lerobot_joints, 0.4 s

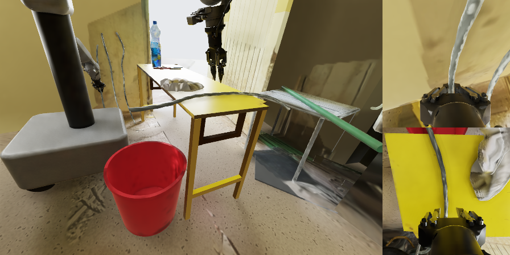R joints 31 40 -110 60 -62 34 3, 579 -470 73, 27 1 -96, -2 100 0, 41. L joints 75 -67 -35 -38 -82 -7 -21, 88 637 -277, 8 55 -83, 99 -11 3, 13. Camera 176 -1029 199, 42 78 -47, 90 -43 7
{"right_j1.pos": 31.2, "right_j2.pos": 40.3, "right_j3.pos": -110.1, "right_j4.pos": 60.5, "right_j5.pos": -62.3, "right_j6.pos": 33.8, "right_j7.pos": 2.7, "right_grip.pos": 47, "left_j1.pos": 75.1, "left_j2.pos": -67.4, "left_j3.pos": -35.1, "left_j4.pos": -38.2, "left_j5.pos": -81.9, "left_j6.pos": -7.5, "left_j7.pos": -20.8, "left_grip.pos": 15}

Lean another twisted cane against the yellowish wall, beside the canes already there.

{"right_j1.pos": 30.9, "right_j2.pos": 40.6, "right_j3.pos": -110.1, "right_j4.pos": 60.0, "right_j5.pos": -62.3, "right_j6.pos": 33.7, "right_j7.pos": 3.0, "right_grip.pos": 47, "left_j1.pos": 75.0, "left_j2.pos": -67.3, "left_j3.pos": -35.2, "left_j4.pos": -38.0, "left_j5.pos": -82.0, "left_j6.pos": -7.5, "left_j7.pos": -20.7, "left_grip.pos": 0}
